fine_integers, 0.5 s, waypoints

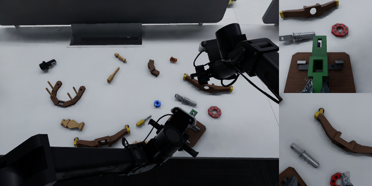R 415 -219 162, 42 9 -90, 20 -98 -1, 52. L 264 -123 89, 65 -56 -51, -65 -76 0, 10. Camera 4 4 707, 54 2 -84, -1 -100 -3
41450,-21928,16187,-30035,-2950,-6722,5156,26360,-12260,8941,23104,-8619,13146,1006

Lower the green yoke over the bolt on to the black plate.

41442,-21918,16186,-30033,-2950,-6720,5166,26361,-12358,7396,23141,-8636,13111,0
